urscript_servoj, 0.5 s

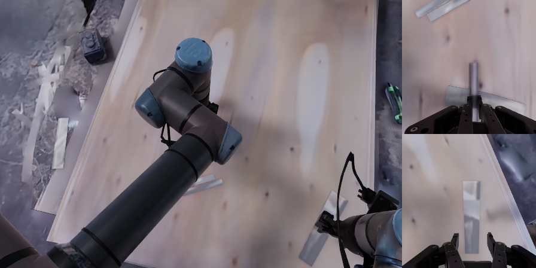R joints 80 -91 114 -113 -90 -167, 470 -282 184, 0 0 -100, -39 -92 0, 54. L joints 64 -49 67 -107 -90 -26, 733 117 110, 0 1 -100, 0 100 1, 12. Camera 395 24 907, 34 8 -94, 22 -98 0
servoj([1.3892, -1.5933, 1.9861, -1.9719, -1.5774, -2.9148]) # right
rq_move(97) # right
servoj([1.1138, -0.8523, 1.1618, -1.8661, -1.5683, -0.4506]) # left
rq_move(220) # left

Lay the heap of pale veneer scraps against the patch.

servoj([1.3747, -1.4331, 2.0508, -2.1939, -1.5709, -2.9280]) # right
servoj([1.0180, -1.1190, 1.4981, -1.9399, -1.5646, 0.1244]) # left
rq_move(254) # left
